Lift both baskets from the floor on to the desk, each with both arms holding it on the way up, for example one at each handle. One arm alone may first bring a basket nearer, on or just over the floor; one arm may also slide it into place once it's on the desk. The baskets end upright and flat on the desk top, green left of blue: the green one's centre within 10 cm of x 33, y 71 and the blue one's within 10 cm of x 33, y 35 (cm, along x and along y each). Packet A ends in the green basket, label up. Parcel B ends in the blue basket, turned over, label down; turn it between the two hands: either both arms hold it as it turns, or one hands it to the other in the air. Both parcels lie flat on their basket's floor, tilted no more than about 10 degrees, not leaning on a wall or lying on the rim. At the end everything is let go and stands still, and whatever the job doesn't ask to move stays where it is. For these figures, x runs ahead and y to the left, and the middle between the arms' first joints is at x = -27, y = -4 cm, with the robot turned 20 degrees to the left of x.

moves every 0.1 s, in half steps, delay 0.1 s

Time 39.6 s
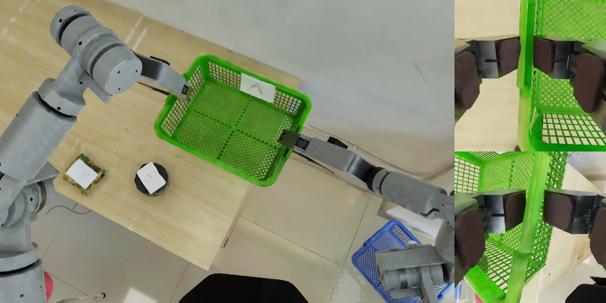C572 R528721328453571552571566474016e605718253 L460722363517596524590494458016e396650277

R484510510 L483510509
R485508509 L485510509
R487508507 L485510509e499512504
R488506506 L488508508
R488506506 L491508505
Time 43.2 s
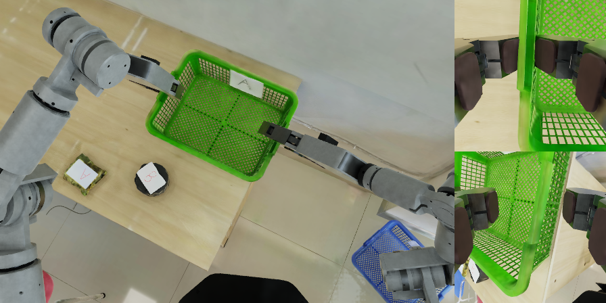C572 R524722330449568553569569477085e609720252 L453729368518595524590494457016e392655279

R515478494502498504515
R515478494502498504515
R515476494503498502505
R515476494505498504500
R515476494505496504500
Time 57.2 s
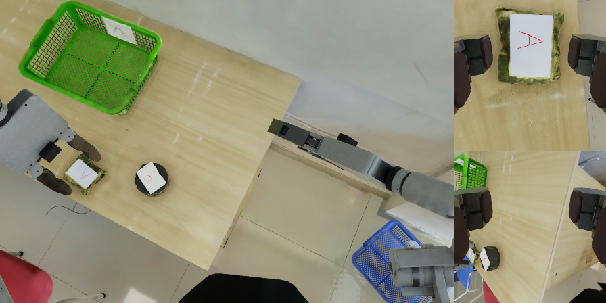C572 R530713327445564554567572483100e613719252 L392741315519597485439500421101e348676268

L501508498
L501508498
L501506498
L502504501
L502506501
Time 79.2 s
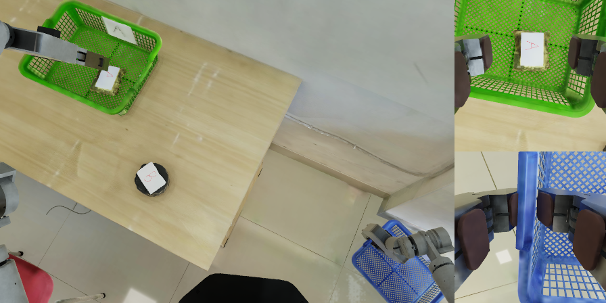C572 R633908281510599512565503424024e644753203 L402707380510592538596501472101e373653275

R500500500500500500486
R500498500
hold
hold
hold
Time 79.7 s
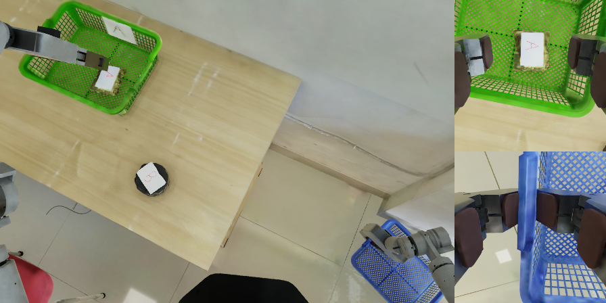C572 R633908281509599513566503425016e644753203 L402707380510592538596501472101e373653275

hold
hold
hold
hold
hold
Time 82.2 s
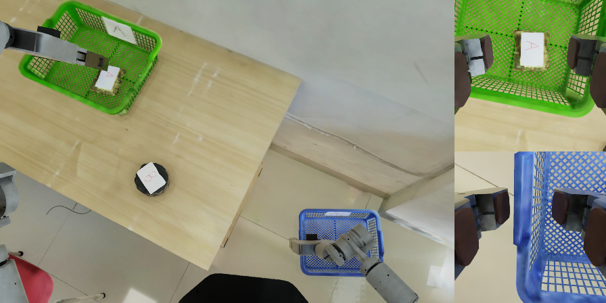C572 R562906279494598516600507496081e618761207 L402707380510592538596501472102e373653275

R500496500502500501528e514492511
R505500504501500498509
R503500500
hold
hold
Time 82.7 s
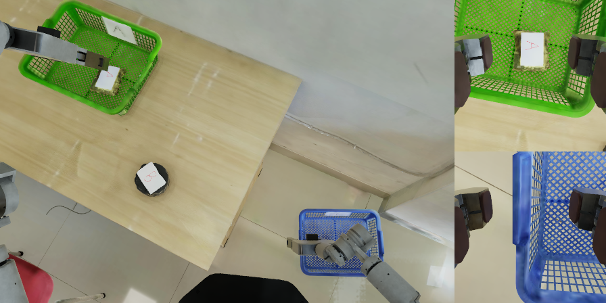C572 R562905279494598517600506496100e619760208 L402707380510592538596501472101e373653275

hold
hold
R499480502e513498500
R498436503e534490502
R500404503e549486503
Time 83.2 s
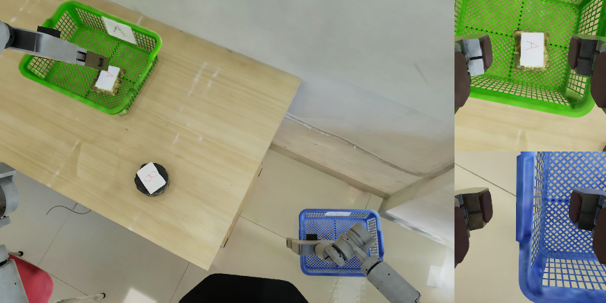C572 R562899279495598517600506496100e621760209 L402707380510592538596501472101e373653275

R505418504e542486502
R504464501e520494501
R503494500
hold
hold
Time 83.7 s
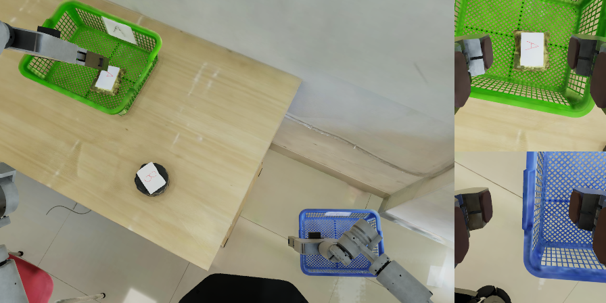C572 R562889279494598517600506496100e627758209 L402707380510592538596501472102e373653275

hold
hold
hold
hold
hold
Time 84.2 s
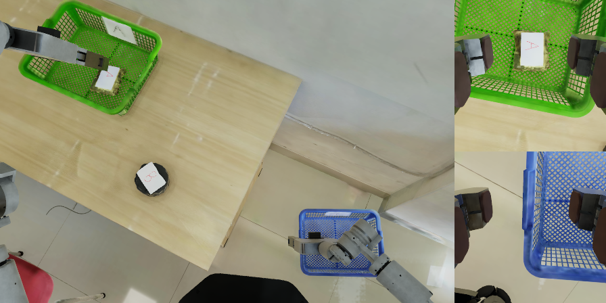C572 R562889279494598517600506496100e627758209 L402707380510592538596501472101e373653275

hold
hold
hold
hold
hold
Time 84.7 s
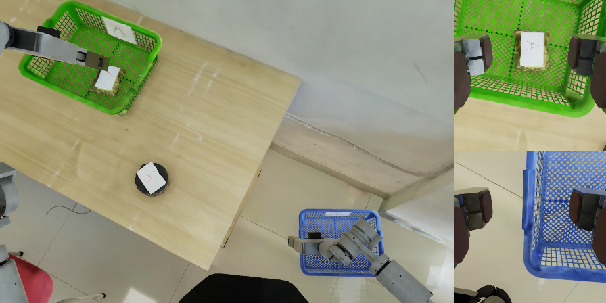C572 R562889279494598517600506496100e627758209 L402707380510592538596501472101e373653275

hold
hold
hold
hold
hold
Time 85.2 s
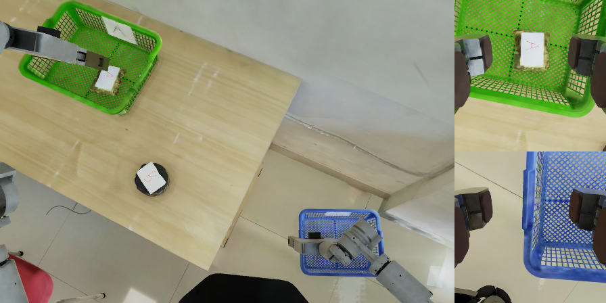C572 R562889279494598517600506496100e627758209 L402707380510592538596501472102e373653275

hold
hold
hold
hold
hold
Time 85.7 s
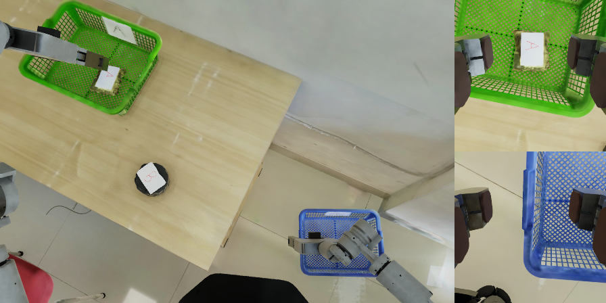C572 R562889279494598517600506496100e627758209 L402707380510592538596501472102e373653275

hold
hold
hold
hold
hold
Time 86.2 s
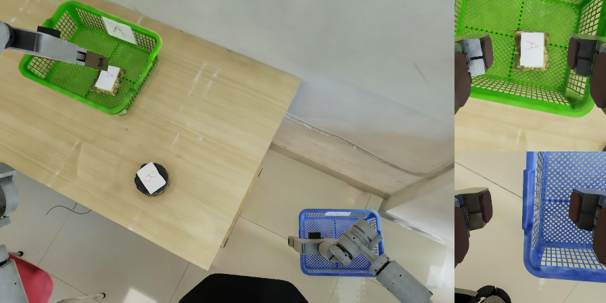C572 R562889279494598517600506496100e627758209 L402707380510592538596501472102e373653275

hold
hold
hold
hold
hold
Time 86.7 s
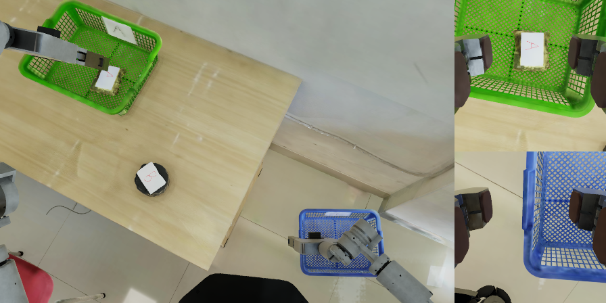C572 R562889279494598517600506496100e627758209 L402707380510592538596501472100e373653275

hold
hold
hold
hold
hold
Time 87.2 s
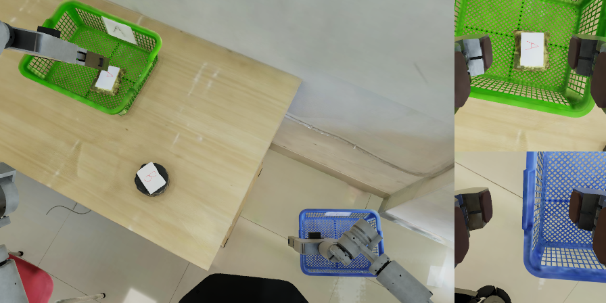C572 R562889279494598517600506496100e627758209 L402707380510592538596501472101e373653275

hold
hold
hold
hold
hold
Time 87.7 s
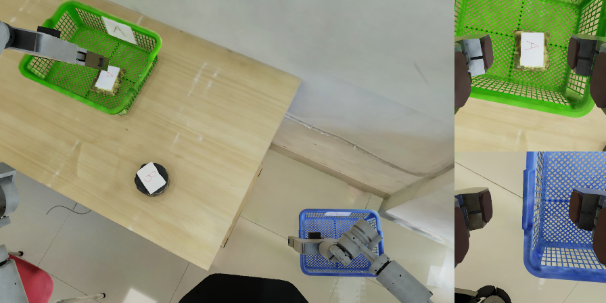C572 R562889279494598517600506496100e627758209 L402707380510592538596501472102e373653275

hold
hold
hold
hold
R534504502498500499500e514496498
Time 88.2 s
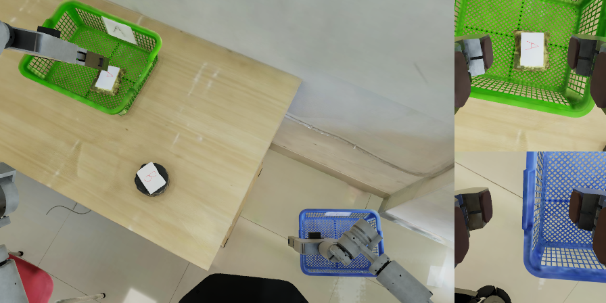C572 R562889279494598517600506496100e630757208 L402707380510592538596501472101e373653275

R625514507493500492500e546490488
R730518506491502485500e580480474
R793510497489506481500e601470460
R806496487492506481500e602464455
R761482480494506485500e588464457
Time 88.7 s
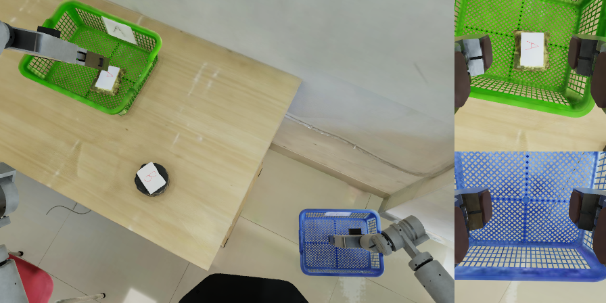C572 R619891280507599510600494495101e644753203 L402707380510592538596501472100e373653275

R672482483495504491500e555474472
R570492492e522490489
R511498499
hold
hold
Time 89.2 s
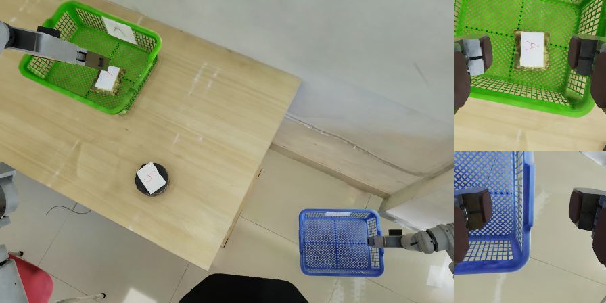C572 R641889277511599508599489494101e653749198 L402707380510592538596501472101e373653275

hold
hold
hold
hold
hold
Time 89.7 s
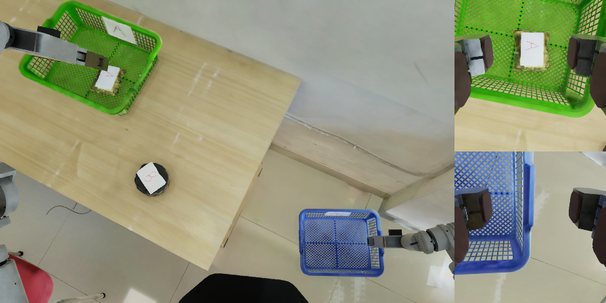C572 R641889277511599508599489494101e653749198 L402707380510592538596501472102e373653275

hold
R497512500e496502502
R493540502500502503500e483508509
R491570498499502504500e468516518
R494584495e459518523
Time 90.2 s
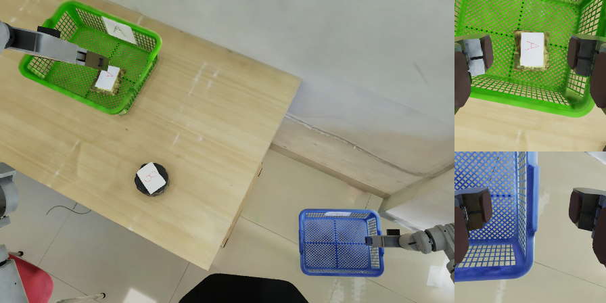C572 R639897278509599508599491493101e650750200 L402707380510592538596501472101e373653275

R498576493499502502500e459516523
R499548494e472510516
R500520497e488504506
hold
hold
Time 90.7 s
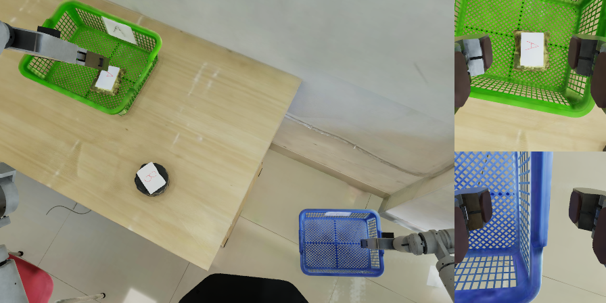C572 R639908276509599507599492492101e644753203 L402707380510592538596501472100e373653275

hold
hold
hold
R501500498500500500470
R501500498500500500470
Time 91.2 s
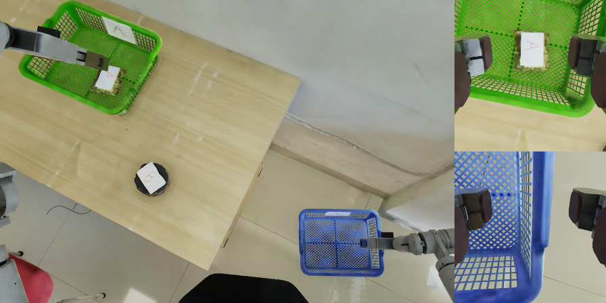C572 R639908276509599507599492492067e644753203 L402707380510592538596501472102e373653275

R501500498499500502473
R500498500499500502470
R502498501500500500495
R500500500500500500486
R501500498500500500491
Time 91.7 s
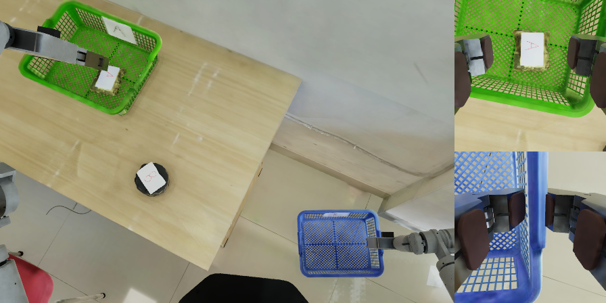C572 R639908276508599507599492492029e644753204 L402707380510592538596501472102e373653275

R500498500500500500486
hold
R500498500
hold
hold
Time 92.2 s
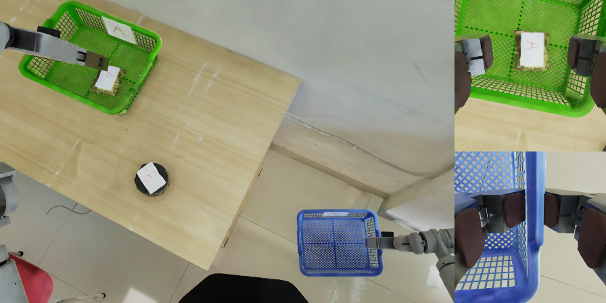C572 R639908277508599507599492492015e644753203 L402707380510592538596501472101e373653275

hold
hold
hold
hold
hold
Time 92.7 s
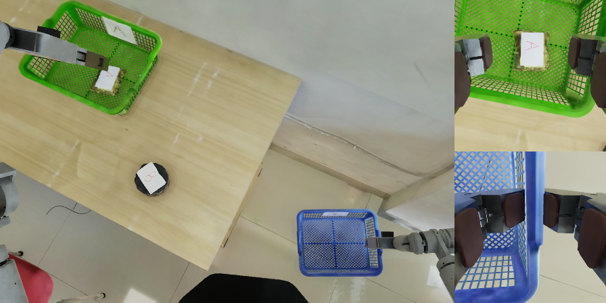C572 R639908277508599507599492492016e644753203 L402707380510592538596501472101e373653275

hold
hold
hold
hold
hold
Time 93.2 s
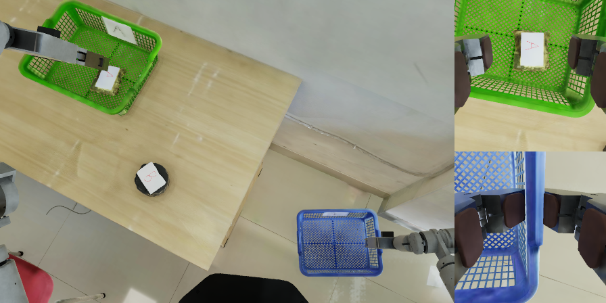C572 R639908277508599507599492492016e644753203 L402707380510592538596501472101e373653275

hold
hold
hold
hold
hold
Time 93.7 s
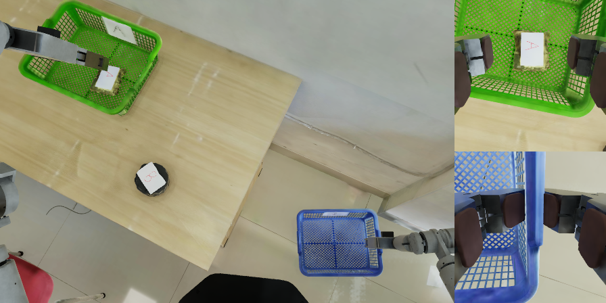C572 R639908277508599507599492492016e644753203 L402707380510592538596501472102e373653275

hold
hold
hold
hold
hold
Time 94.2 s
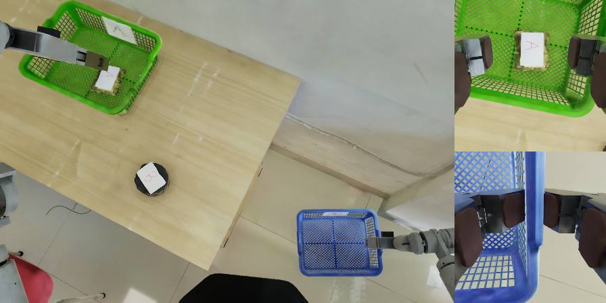C572 R639908277508599507599492492016e644753203 L402707380510592538596501472101e373653275

hold
hold
hold
hold
hold
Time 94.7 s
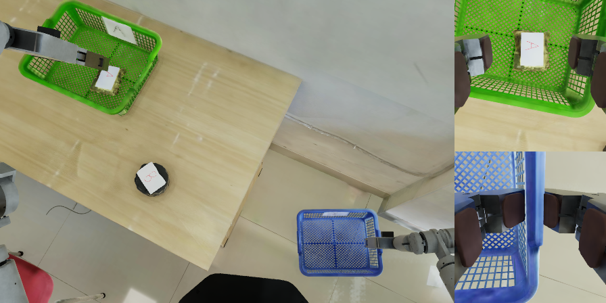C572 R639908277508599507599492492016e644753203 L402707380510592538596501472101e373653275

hold
hold
hold
hold
hold
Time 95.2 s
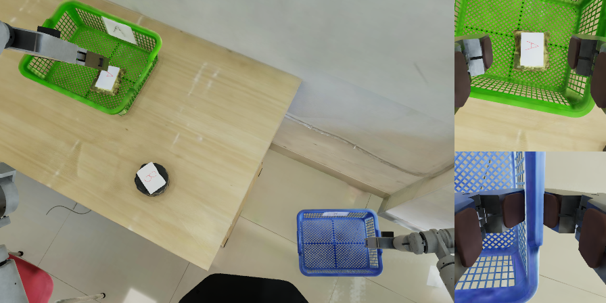C572 R639908277508599507599492492016e644753203 L402707380510592538596501472101e373653275

hold
hold
hold
hold
R440504524507496508500e489504504
